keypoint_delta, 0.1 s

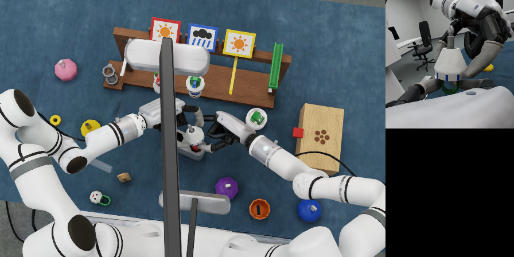R 12 1183 290, -94 15 -30, -26 24 94, 25, tips -1 94 124, -16 117 151, -14 79 81, -30 80 71, -46 83 61. L -1 1154 298, 78 37 -51, 53 5 85, 53, tips 2 82 133, 19 131 150, 18 80 81, 34 81 71, 54 79 71. Camera 1354, 0 97 26, 100 0 0

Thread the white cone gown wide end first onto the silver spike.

R500500500493506523506494476t500500500i500500500 L490495506503499504496498494t500501499i500499500
